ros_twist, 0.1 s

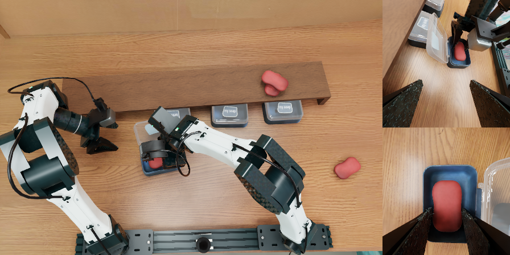R 248 115 28, -8 35 -93, 98 19 -2, 50. L 303 268 94, -12 -73 -67, -94 -14 32, 81. Camera 20 36 903, 35 -1 -94, -3 -100 -1

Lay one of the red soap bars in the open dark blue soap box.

right_twist: {linear: {x: 0.002, y: 0.002, z: 0.006}, angular: {x: -0.03, y: 0.01, z: 0.01}}
right_gripper: {position: 0.047}
left_twist: {linear: {x: 0.000, y: 0.000, z: 0.000}, angular: {x: 0.00, y: 0.00, z: 0.00}}
left_gripper: {position: 0.080}
